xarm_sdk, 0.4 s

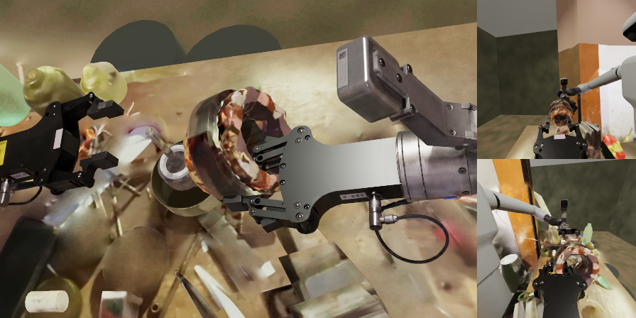R 366 -20 242, -12 99 -4, 99 12 -3, 24. L 400 116 275, 14 -98 14, -99 -15 -2, 47. Camera 156 -217 715, 42 36 -83, 16 -93 -33
right.set_servo_cartesian([365.6, -20.1, 242.4, -143.8, -87.0, 60.5])
right.set_gripper_position(294)
left.set_servo_cartesian([399.5, 115.9, 275.1, -6.4, -81.8, 104.8])
left.set_gripper_position(563)

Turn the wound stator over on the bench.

right.set_servo_cartesian([345.1, -4.3, 279.2, -2.7, -82.5, -78.6])
right.set_gripper_position(0)
left.set_servo_cartesian([395.4, 110.4, 277.0, -1.8, -78.2, 100.9])
left.set_gripper_position(556)
